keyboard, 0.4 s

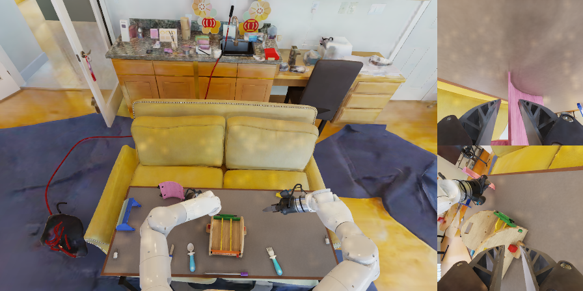R 278 1084 533, -80 59 12, 58 70 42, 17. L -166 1195 663, -53 70 47, -67 -1 -74, 22. Camera 1451, 2 74 67, 100 -3 0

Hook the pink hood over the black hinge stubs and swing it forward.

L> a6 f7 w4 x3
